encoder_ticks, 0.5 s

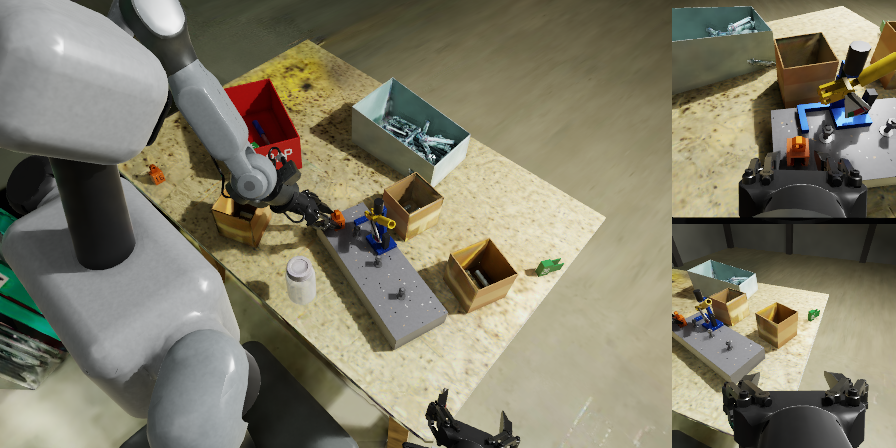R joints 41 -56 -65 124 55 -32 -52, 291 -454 246, 75 30 -58, 38 -92 1, 89. L joints 122 68 -58 -119 -135 -16 -32, 485 65 80, 61 -25 -75, -38 -92 0, 49. Camera -48 -480 1045, 43 44 -79, 71 -70 0
2516,1416,1313,3456,2672,1686,1456,89,3440,2827,1392,696,513,1870,1681,49

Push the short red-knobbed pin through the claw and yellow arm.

2516,1416,1313,3456,2672,1686,1456,89,3395,2805,1397,645,509,1875,1671,50
